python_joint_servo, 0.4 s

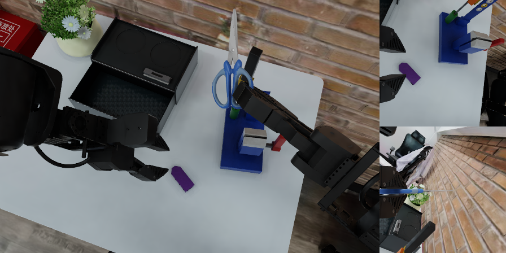R joints -58 -68 62 -138 -126 6 -14, 420 23 339, 44 87 -21, 53 -44 -72, 9. L joints 29 114 20 -144 80 35 -1, 326 142 127, 28 -42 -86, -93 -33 -14, 37. Camera 174 15 771, 35 14 -93, 38 -93 0
right.servo_j([-1.016, -1.194, 1.080, -2.406, -2.207, 0.106, -0.250])
right.gripper.move(0.009)
left.servo_j([0.501, 1.993, 0.344, -2.520, 1.397, 0.611, -0.020])
left.gripper.move(0.037)

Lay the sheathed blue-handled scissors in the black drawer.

right.servo_j([-1.032, -1.202, 1.074, -2.397, -2.216, 0.120, -0.258])
right.gripper.move(0.000)
left.servo_j([0.751, 2.606, 0.618, -2.310, 1.313, 0.629, -0.266])
left.gripper.move(0.040)
